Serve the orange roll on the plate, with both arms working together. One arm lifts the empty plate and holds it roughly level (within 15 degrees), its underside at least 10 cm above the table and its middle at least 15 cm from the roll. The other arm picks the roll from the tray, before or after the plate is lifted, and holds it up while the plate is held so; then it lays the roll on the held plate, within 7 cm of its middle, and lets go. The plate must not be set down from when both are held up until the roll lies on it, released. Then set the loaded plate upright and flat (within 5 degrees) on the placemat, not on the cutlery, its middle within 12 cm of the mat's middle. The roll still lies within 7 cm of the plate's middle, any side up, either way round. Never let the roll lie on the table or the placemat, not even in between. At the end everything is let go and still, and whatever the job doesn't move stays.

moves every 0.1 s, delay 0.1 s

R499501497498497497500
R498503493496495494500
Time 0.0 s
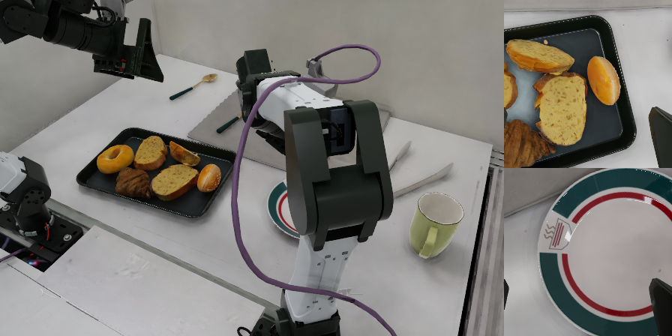C541 R524636418555564553564508423087 L447604441560555558578476443086

R496505488492490489493
R494504484491486486493
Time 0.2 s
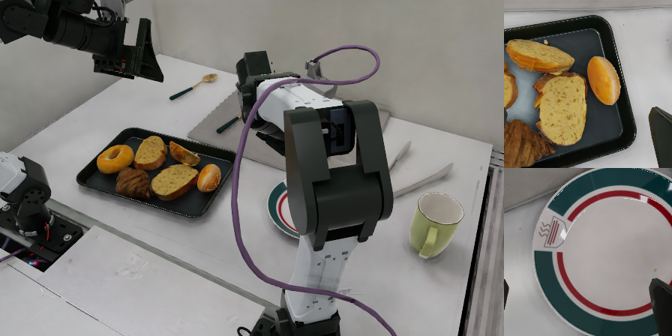C541 R524638417555565552566504425086 L447604441560555558578476443086

R494501482490484482491
R496497481491484481495
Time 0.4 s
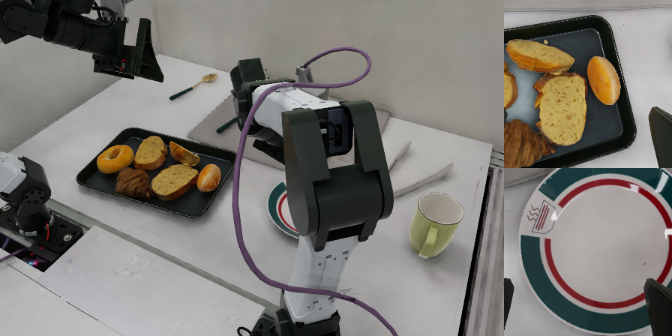C541 R522641414555566551571496430080 L447604441560555558578476443086

R497492483492484480493
R499492483492484479495
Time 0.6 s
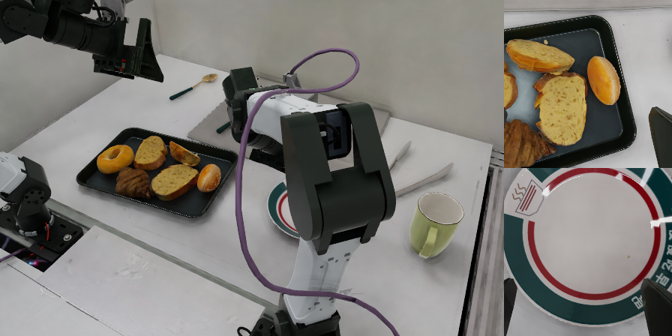C541 R521642411555566552577486437076 L447604441560555558578476443086

R500493482492484479493
R500495482492483479495
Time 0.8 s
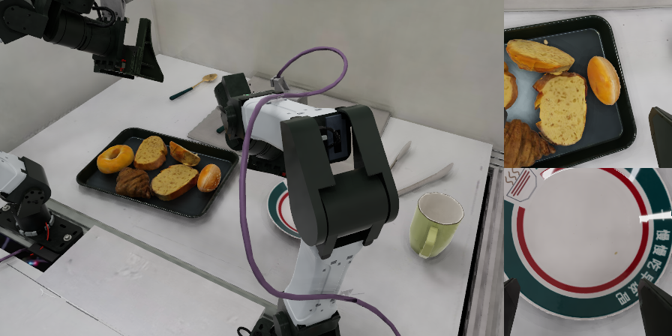C541 R520643408555564553580476445072 L447604441560555558578476443086

R500495483492483479492
R499495485493483479495
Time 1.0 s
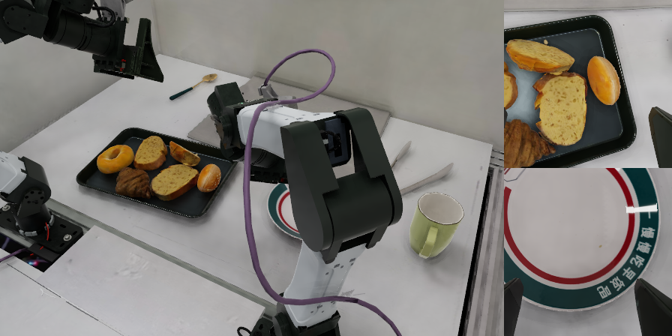C541 R519644405556563554583466455067 L447604441560555558578476443086

R499496487493484479492
R499498488493484479495
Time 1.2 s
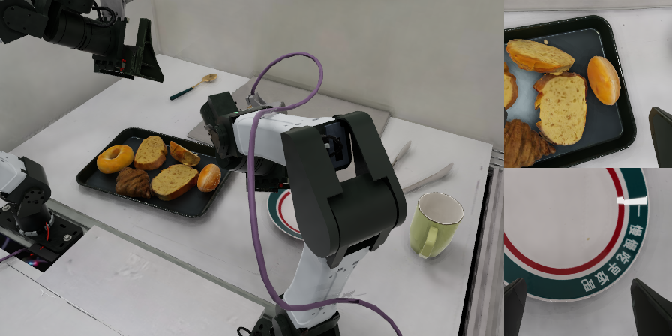C541 R518645402556562556583456466063 L447604441560555558578476443086

R499500489493484480493 L506509500499498502500
R499501490493484480500 L512518499497496505500
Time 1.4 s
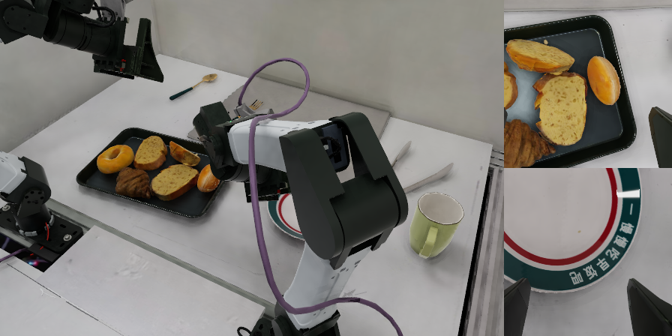C541 R518647400556560557581447476059 L447604441560555558578476443086

R499500492495485481493 L519530500495494508500
R499498494496486483495 L523538501494491510500
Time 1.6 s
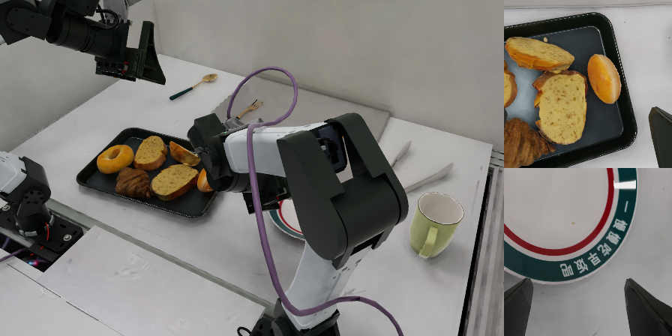C541 R517650397556559558577437490055 L450608440558559557579478443086

R499497496498488485500 L520537503495489509500
R499497496498489486495 L520535504496488508492
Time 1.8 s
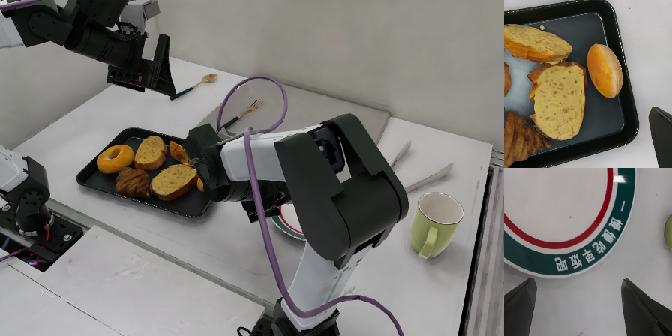C541 R517651395556558559574433496051 L453614440553564556581481445086

R499498496498489486495 L520532504497487507492
R498498496498489487500 L521531505497487507494
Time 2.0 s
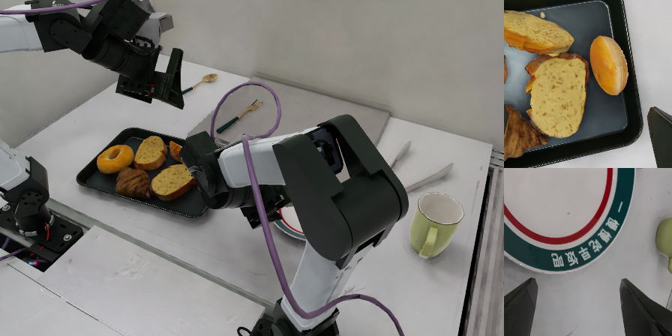C541 R516652394555557560570429503048 L456620440547569556584484448082

R498499496497489486495 L523531505497487507500
R498500496497489486500 L525529505497487506500
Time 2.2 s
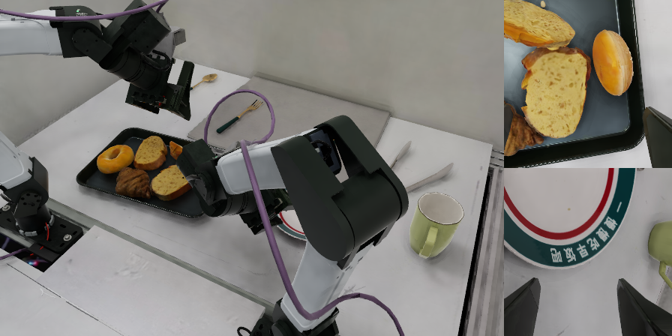C541 R516654393555557562566426510046 L459627439540574555587489452079

R498500496497490486500 L525522505498487504500
R498502495497489486500 L527519505499488504493
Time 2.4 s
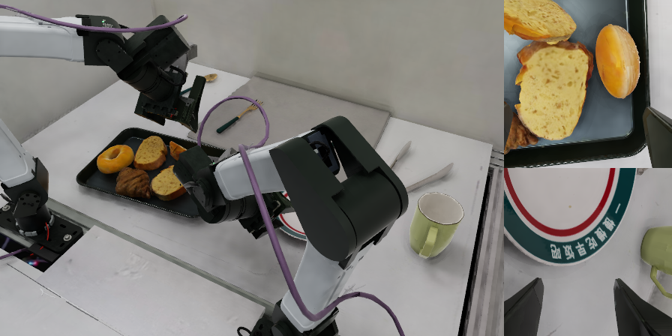C541 R515654392554556563561423516042 L462634439532578554590493456079

R498502496497490486500 L525517505499488504493
R499501496497491487500 L521515505499489504495
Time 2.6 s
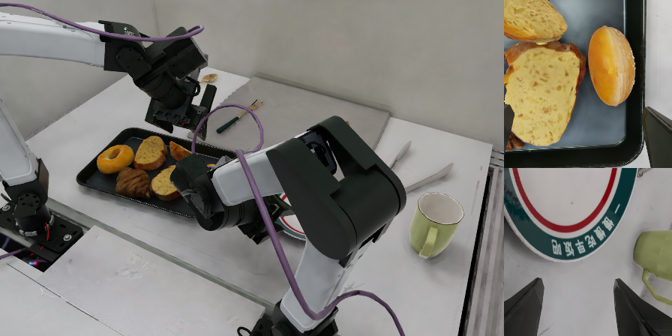C541 R515656390553556564556420523042 L466639439527580554592495460075

R499499498499492489500 L516512504500490504500
R499500498499492489492 L512508503500492503500
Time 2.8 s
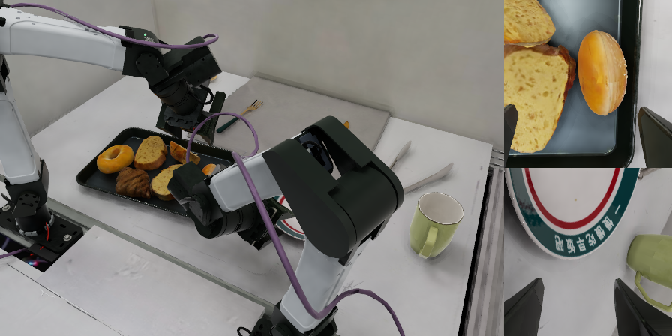C541 R515657389553555564551419528042 L470643439523582553593498464073

R499500498499492489492 L510504503501493502500
R498499498499493490494 L509502503501494502500
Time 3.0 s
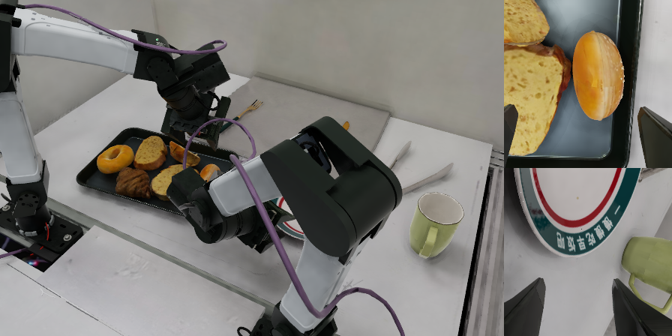C541 R514658389552555565547418532038 L471646439520583552594499466073

R498498499500494491500 L507501504502494502500
R499498499500495492500 L507500503502495502500
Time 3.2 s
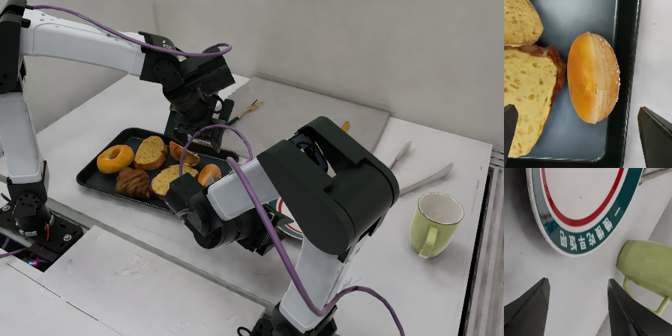C541 R514659388552555566542417536035 L473648439518584551595500468073

R500497500501496493500 L505499504502495502500
R500498499500495492500 L503496504503496501500
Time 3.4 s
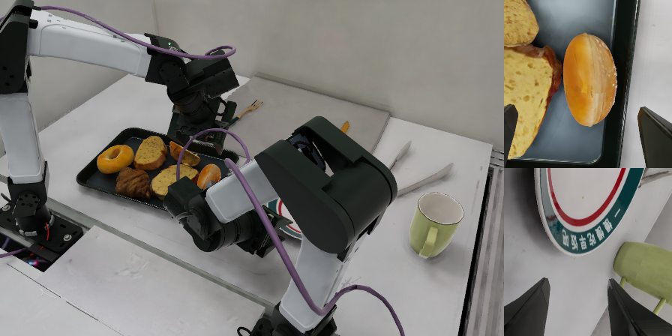C541 R514660387551555566540417539035 L474649439516584551595501469073

R499499498500494491500 L502494504503497501500
R498499498500493491500 L501492504503497500500
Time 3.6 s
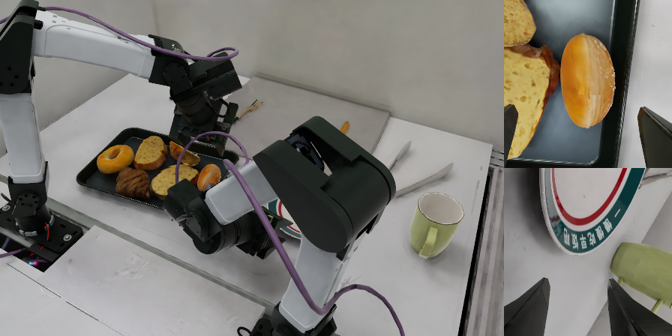C541 R514660387551555566537416541035 L474649439515585551595501470073

R499498499501495492500 L501492504503498500500
R500495501503497495500 L501492504504498500500
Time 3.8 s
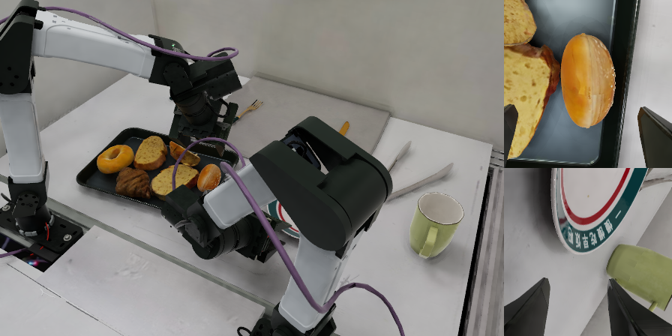C541 R513661386550555567533416544035 L474649439515585551595501470073

R500494503504499496500 L501492504504498500500
R501493503504500497500 L501493503503498500500
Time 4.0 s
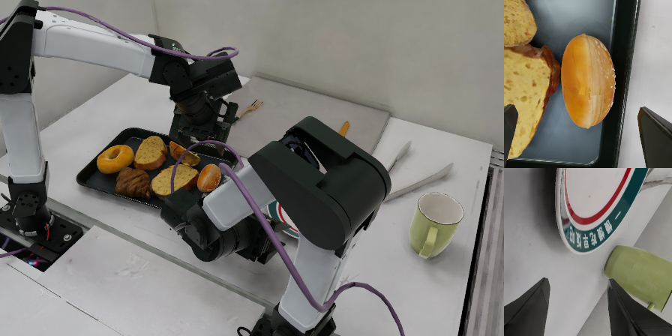C541 R513662386550555567531416545035 L474649439515584552595501470073

R500493503504500497500 L500496502
R500493503504500497500 L499499502
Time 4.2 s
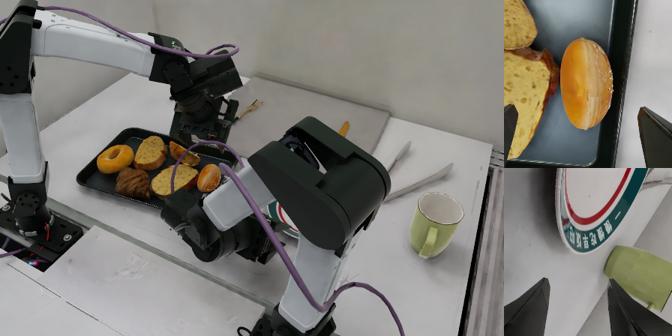C541 R513662386550554567531416545035 L475647440515583553596501471073

R500494502504500497500 L498502501
R500495502503500498500
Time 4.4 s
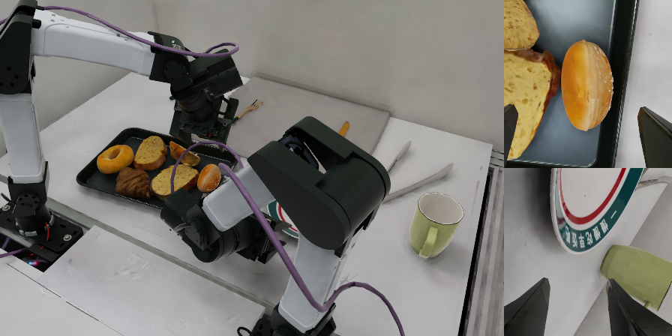C541 R513661386551553568530415544035 L474647440514583554596502472073

R500497502
R499498501
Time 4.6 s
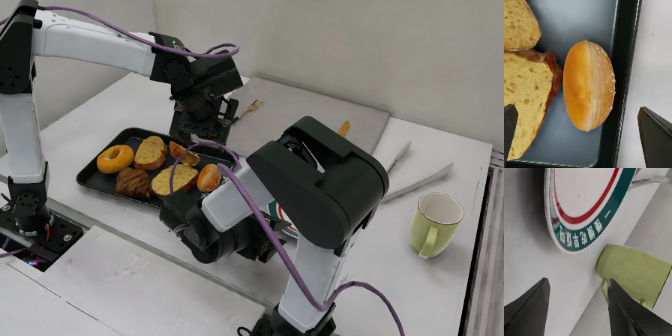C541 R513660386552551569528414543035 L474647440514583554596502472073

hold
hold
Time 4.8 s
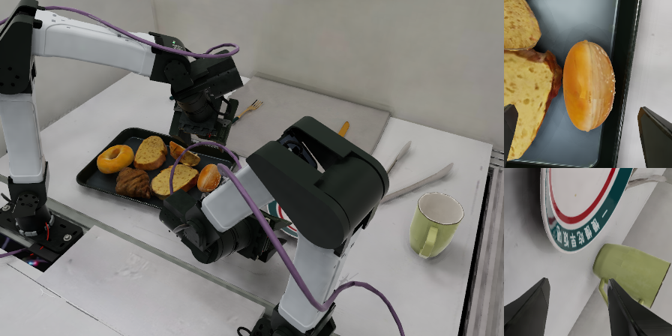C541 R514660386552550569528414542035 L474647440514583554596502472073

hold
R500512505500500501492 L500509495500496500491
R502523510500500501492 L499517491500492500491
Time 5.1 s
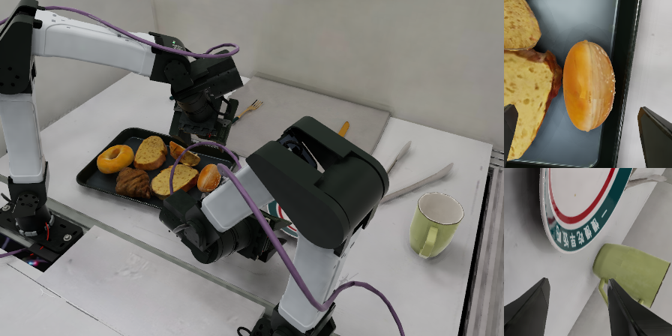C541 R513660386552550569528414542034 L474647440514583554596502472072

R506532516500500501494 L499530486500488500485
R511536519 L497542483500485501491
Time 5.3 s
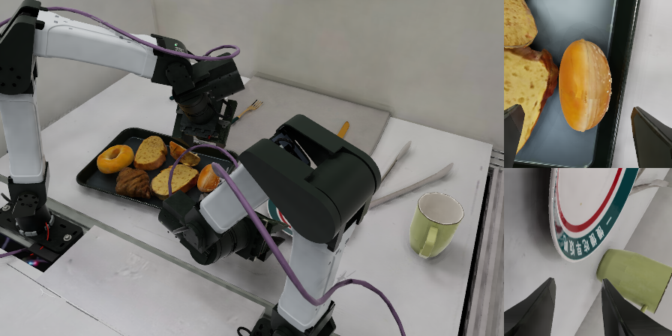C541 R513663388552550569528413542027 L475649439513583554597501475063

R508526517 L494537488500487502494
R504517519501498503500 L495537494500491501500
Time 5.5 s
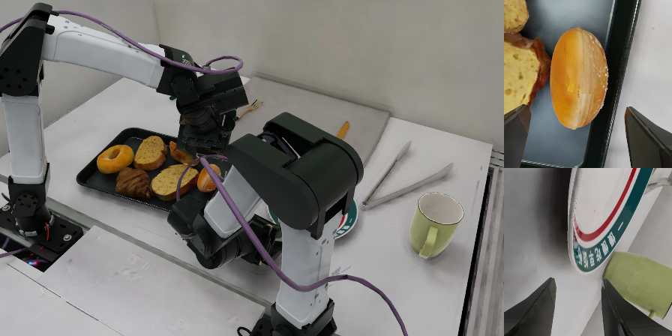C541 R516668389554549568526413542027 L475655436509583555598503481056

R504511520501497504500 L496535500501494499500
R508510521499498504500 L497533502501496498500
